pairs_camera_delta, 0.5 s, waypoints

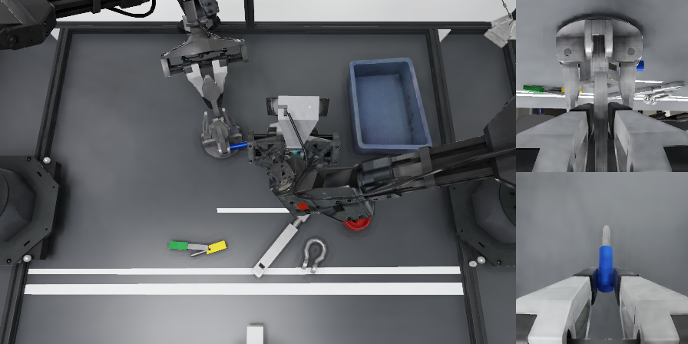R 62 -89 677, 5 -58 82, 100 1 -5, 10. L -83 -132 691, 16 89 42, 98 -20 5, 10. Camera 704, -1 -29 -96

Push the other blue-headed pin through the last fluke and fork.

R: position x=-32 y=-31 z=+25 rotation rx=-11.8 ry=-10.4 rz=-30.5 grip=-10 | L: rotation rx=+0.0 ry=+0.1 rz=+0.0 grip=-10
